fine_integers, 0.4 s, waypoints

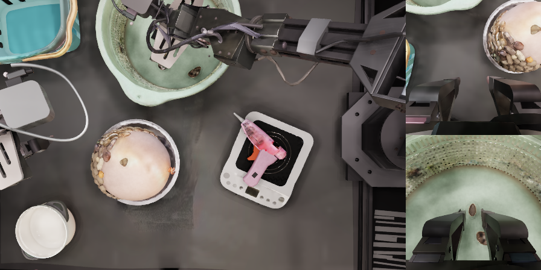R 228 8 29, 27 54 -80, 89 -45 0, 20. L 20 165 215, 8 -16 -98, -90 -43 -1, 35. Camera 22 -132 689, -3 8 -100, 0 -100 -8
22757,806,2913,-22971,-14178,-7679,2028,1970,16500,21452,25675,-16223,2433,3499

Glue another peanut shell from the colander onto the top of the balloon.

19482,-2559,14307,-23720,-13133,-8120,2062,1972,16516,21356,25668,-16219,2439,3618
